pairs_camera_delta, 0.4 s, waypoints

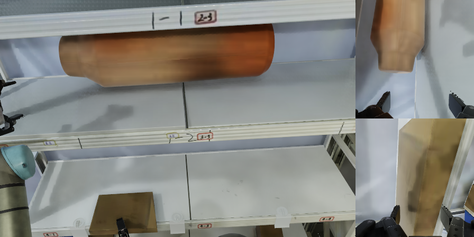R -219 425 1123, -34 -28 90, 16 92 35, 66. L -444 -53 790, 22 -32 92, 9 95 31, 87. Camera 1032, -5 -79 -61

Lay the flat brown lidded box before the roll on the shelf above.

R: position x=+1 y=+1 z=+2 rotation rx=+0.0 ry=+0.1 rz=-0.1 grip=-3 | L: grip=+1
